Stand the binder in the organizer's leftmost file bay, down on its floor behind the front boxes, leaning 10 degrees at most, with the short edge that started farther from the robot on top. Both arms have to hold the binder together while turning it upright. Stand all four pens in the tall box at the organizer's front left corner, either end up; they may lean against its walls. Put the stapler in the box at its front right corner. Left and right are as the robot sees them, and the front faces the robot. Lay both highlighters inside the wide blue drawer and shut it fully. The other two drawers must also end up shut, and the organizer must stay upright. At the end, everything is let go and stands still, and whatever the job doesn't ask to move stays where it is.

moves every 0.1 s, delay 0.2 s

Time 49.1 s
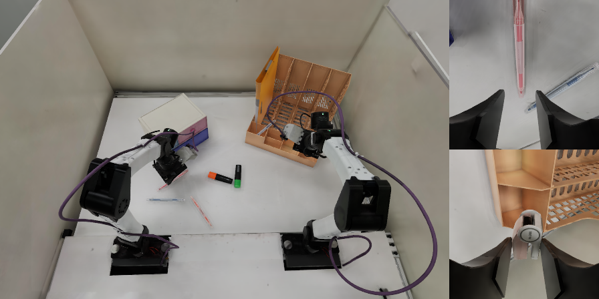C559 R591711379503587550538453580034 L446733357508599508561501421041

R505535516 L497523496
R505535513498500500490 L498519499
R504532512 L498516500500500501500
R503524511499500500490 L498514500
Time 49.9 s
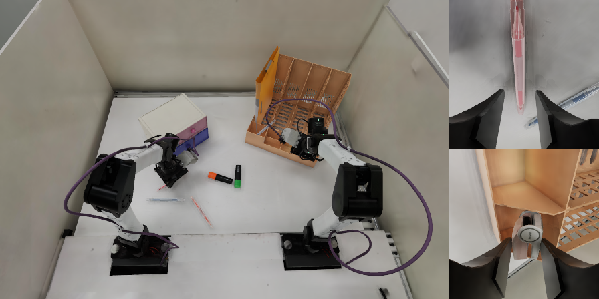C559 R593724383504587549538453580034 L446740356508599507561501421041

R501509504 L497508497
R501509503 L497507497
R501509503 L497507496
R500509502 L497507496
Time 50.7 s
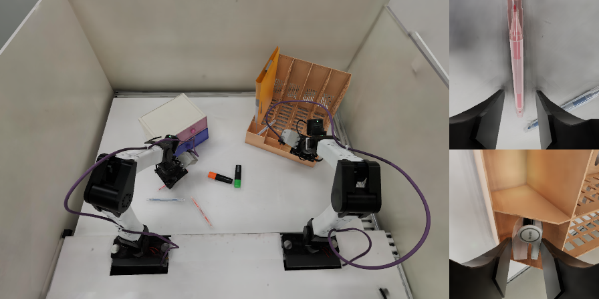C559 R594727384504587549538454580034 L445742355508599507561501421041

hold
hold
hold
R500500500499500500514 L499500500500500500460
R500500500499500500512 L500500500500500500460
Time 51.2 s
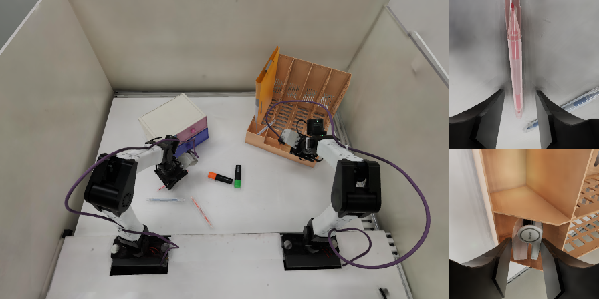C559 R594726384504587549538454580034 L445742355508600506561501421041

R500500500499500500512 L500500501500500500471
L499500501500500500491
R500498498 L499500501500500500491
R499497496498500500500 L499500501500500500490
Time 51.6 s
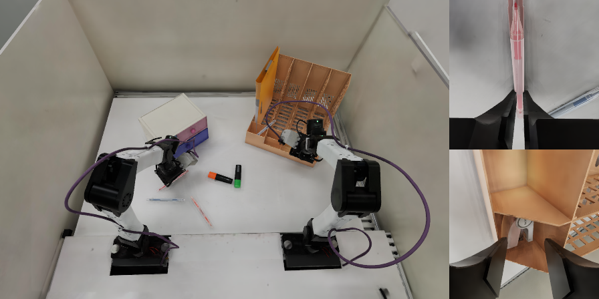C559 R594727384504587549538454580045 L445742355507600506561501421010

R499493491497500500500 L498497496498500501490
R498489486495501500500 L497494491495500501490
R495470478495503501500 L508478498500499495490
R493451472496506502500 L520463507505498489490
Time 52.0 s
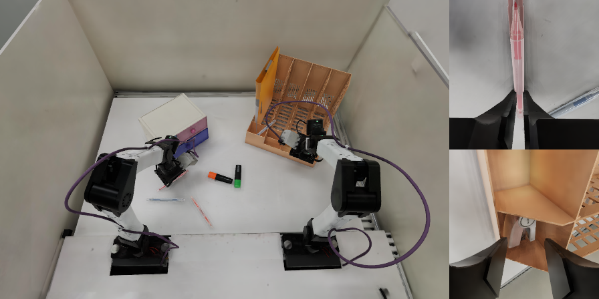C559 R593727382504589546538456581045 L445742355507600506561501421010

R471436478507514510500 L546443513517500474490
R449432484517521517500 L571426521530501460490
R425452479518523526500 L586417520536503448490
R415471472516523532500 L592420514535506442490
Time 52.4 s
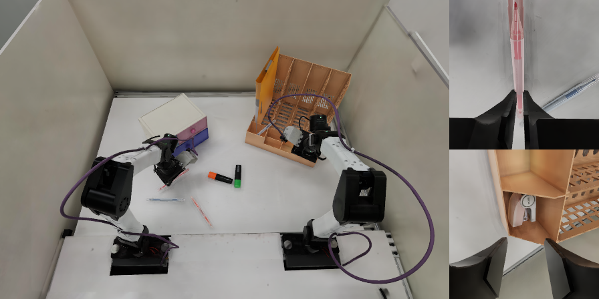C559 R585710378500585553549454574045 L453730357525595521562501421010

R416485465512523536500 L584430510529510440490
R419489464512523539500 L577433511527513440490
R420480470515523541500 L565438511525517445490
R420472476518524544500 L556438511525519449490
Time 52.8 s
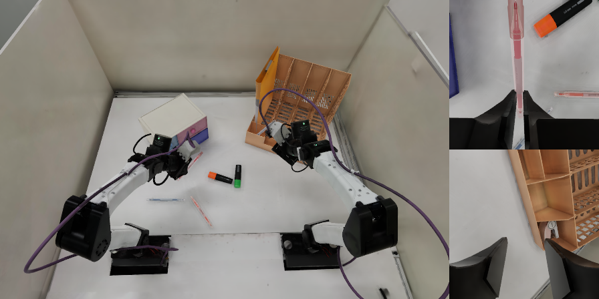C559 R560706368484577561567463564045 L471717359562568540558494419010

R418466480518524547500 L547447511526520459490
R416464482517524550500 L543459508526520467490
R417465479512522552500 L544477499523519478490
R419466475508520553500 L545487493521517486490
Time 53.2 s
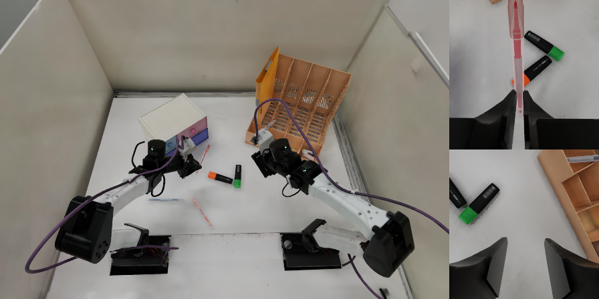C559 R534700358466559573583484553045 L484710362586533539545488411010

R429473477504514544500 L542488486517516491490
R437483480501508534500 L535489484513513493490
R462490498500508522500 L521487489510509494490
R481492513500509514500 L513486493507506495490
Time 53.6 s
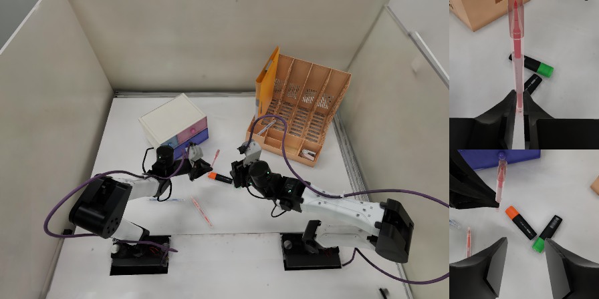C559 R509696347450541577586514548045 L494713359593522530532494406010

R495489517501509510500 L508486496506504496490
R499486514502508508500 L507486496505504496490
R498483509503506508500 L507487496504504497490
R498483507503505507500 L507488496504504497490
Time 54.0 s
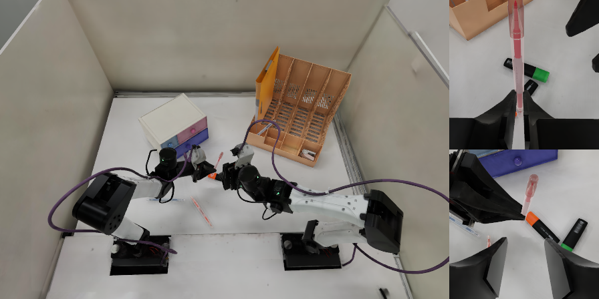C559 R505698348451540577587521545045 L496713359594520529531497405010

R498484507503505506500 L506489495503504497490
R498484507503505506500 L505490497503503497490
R499486506503504505500 L503492498502502498490
R499490504502503504500 L502494499
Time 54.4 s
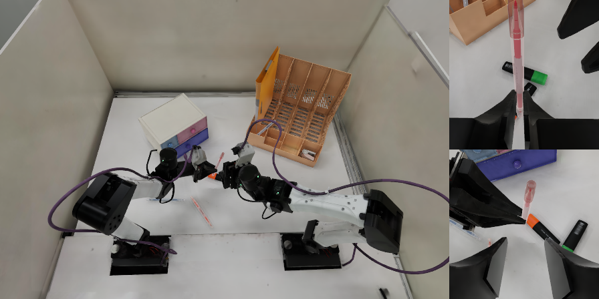C559 R504696349451538578587523543045 L497711358595518527528498404010

R500496501 L501496500
L500497501
L500498501
hold
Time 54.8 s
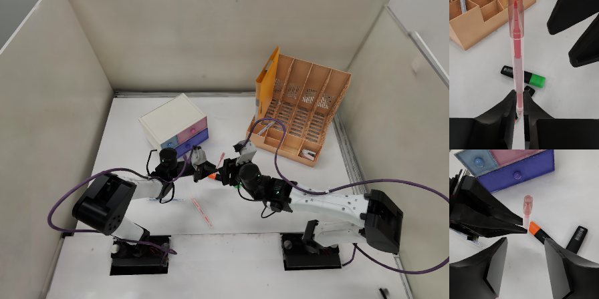C559 R504694351453535581588525541045 L498710357595516526527499404010

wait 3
R497499502
R494498505501498500500
R491499513
R489501519500499499500
R489504522
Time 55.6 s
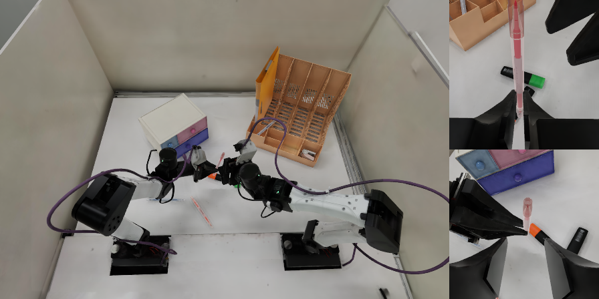C559 R503693351452533581587526541045 L498710357595516526527499404010

R490504521 L500499502
R492503515 L500499502
R494502511500498498500 L500499502
R496502506500498498500 L500498502
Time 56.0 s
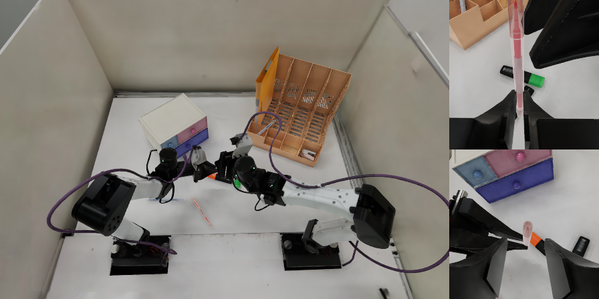C559 R501693358454534582588526539045 L497710357595517526527498404010

R497502504500498498500 L500499502
R498504503500498498500 L500499502
R499505502500498497500
R499505502500498497500
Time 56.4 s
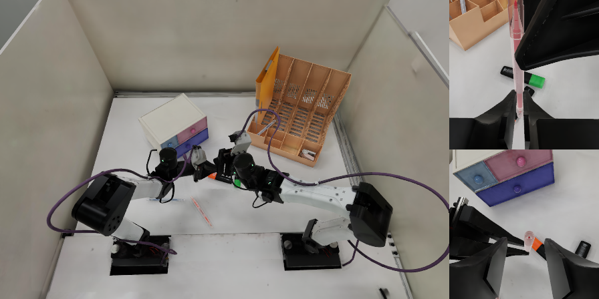C559 R500692359454534582588527539045 L498710357595516526527499404010

R499505502500498497500
R499505502500498498500
R499503502
hold
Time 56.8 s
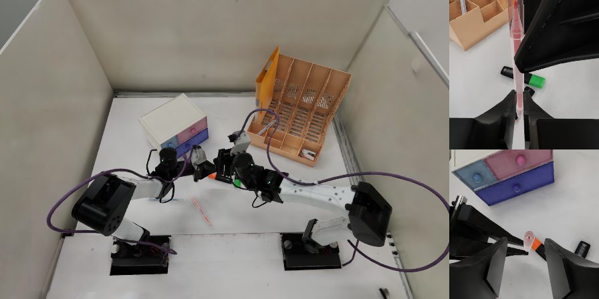C559 R500694359454535582588525540045 L498710357595516526527499404010

hold
R500499500500499500460
R500500500500500500460
R500500500500500500467
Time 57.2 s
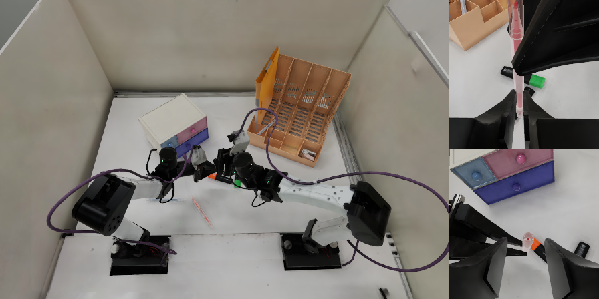C559 R500694359453535581588524541022 L498710357595516526527499404010

R500500499500500500490
R500500499500500501490
R500500499500500500490
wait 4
L500500500500500500526
L500500500500500500526
L500500500500500500524
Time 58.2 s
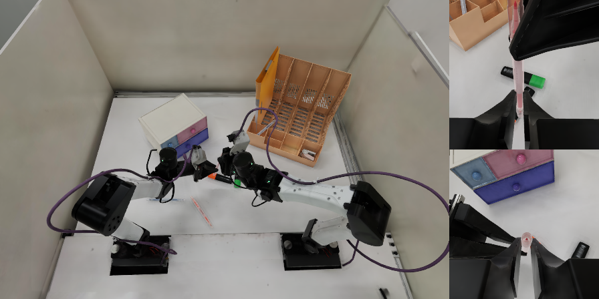C559 R500694359453535581588524541010 L498710357595516526527499404011

hold
hold
hold
hold
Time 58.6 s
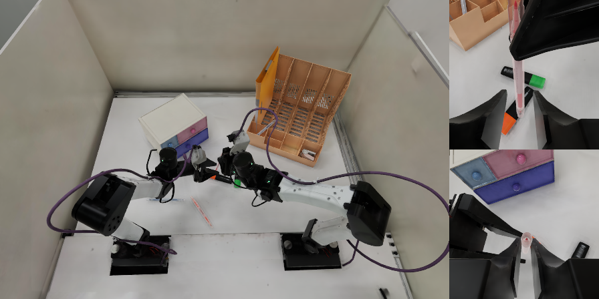C559 R500694359453535581588524541010 L498710357595516526527499404035

R507503503498504499490 L495502493499502501500
R514505507496507497490 L490504487497505502500
R526502519494513496490 L473511483495502506500
R536497531492520496490 L457517480493499510500
R550490546491528497490 L452527476493498517500
R559490553489533497490 L454539470491498524500
R568494554487535494490 L459548463489502530500
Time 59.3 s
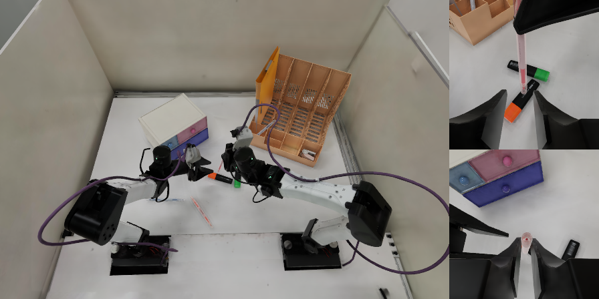C559 R506691366464539585593525528010 L488707359593520532532502405035

R573496552485536492490 L458551461487503534500
R571491553487535492490 L452545461488505538505
R568486554490534492490 L447537461489507541505
R563484558494531493490 L437531460489509546505
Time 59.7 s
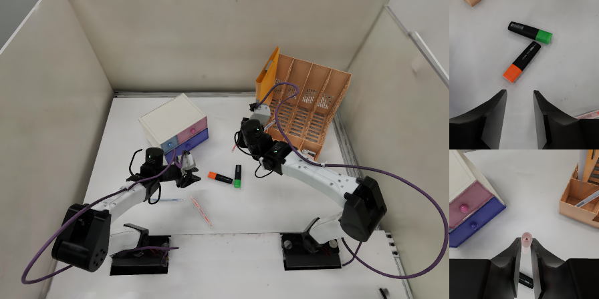C559 R524683385493546588597525494010 L477716352584545530531506405036

R560485560496530494490 L429529459487510551500
R547498552498524495490 L422525460485512554500
R535510543500518497490 L419523460482514556500
R522525520497511496490 L422520462481516554500
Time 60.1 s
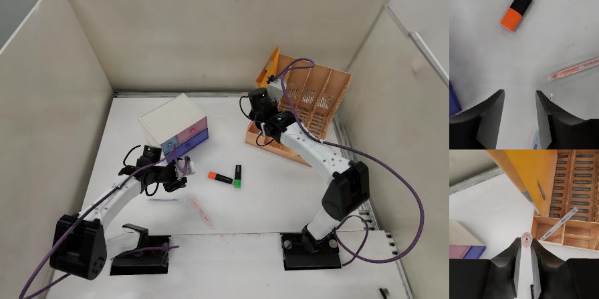C559 R539675406519547587592523468010 L461720348560576526522515404041

R514529506496507497490 L426517463481518551500
R510519501498505498490 L448521470485515537500
R510513500499505498490 L467526478489512524500
R510509500499505498490 L483528479490508513500
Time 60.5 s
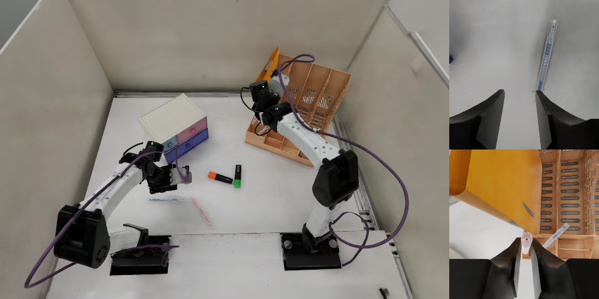C559 R542681411525549584590520462010 L442725343519598511503511401041

R509506501500504498490 L488530475488505508500
R509507500499504499490 L491524474489504505500
R509507500499504499490 L494517477490503504500
R509507500499504498490 L495512480492503503500
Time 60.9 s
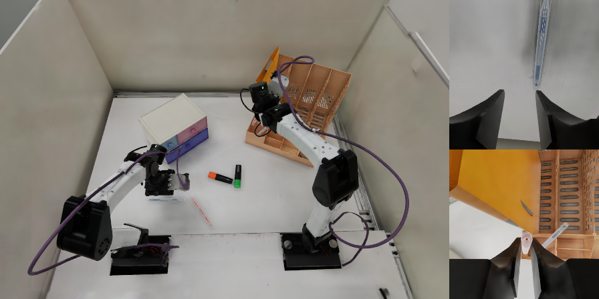C559 R543681411525548584590520462010 L439729342512599507500508400041

R508506500499503498490 L495511480492503503500
R506505500 L496511480492503502500
R503504500 L496511480492503502500
R500503500 L496510481492502502500
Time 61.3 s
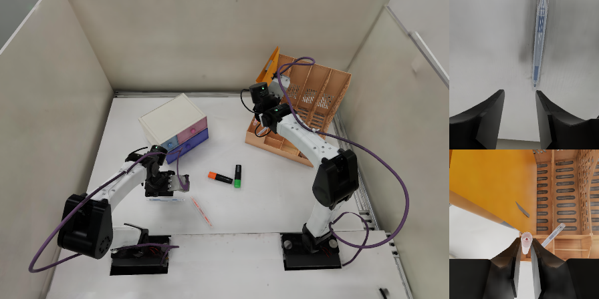C559 R545682411529548583589519459010 L438730341511599507499507400041

R499502500 L498507486494502501500
L499503490496501501500
L499501494
L500500497
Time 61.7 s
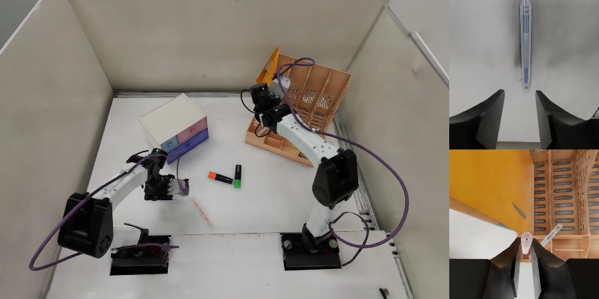C559 R545683411529548583589518458010 L438732338510600502497502400041

hold
hold
hold
hold
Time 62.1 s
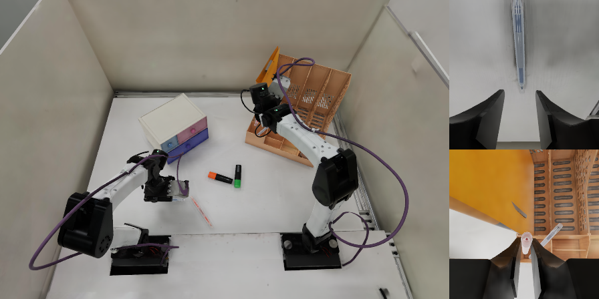C559 R545683411529548583589518458010 L438733337509600501496501400041

R497502502502500502509 L501503504502499499500
R495504505503500503500 L502507507503498499500
R493515506503500503500 L502513506503498499500
R491522506503500502500 L502518506503498499500
R490532505 L501519505
R490537504501500501500 L501517505502499499500
